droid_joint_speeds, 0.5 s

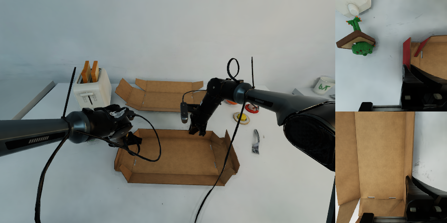R joints 20 121 -95 18 64 -76, 390 -84 54, -1 26 -97, 100 -4 -2, 2. L joints -31 94 -56 31 47 -50, 320 192 68, 35 21 -91, -3 -97 -23, 10. Camera 15 32 512, 73 -2 -68, -1 -100 2

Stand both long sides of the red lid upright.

[-0.02, 0.00, -0.01, 0.01, 0.00, 0.00, 1.00, -0.01, -0.03, 0.01, -0.01, -0.01, -0.01, 0.72]
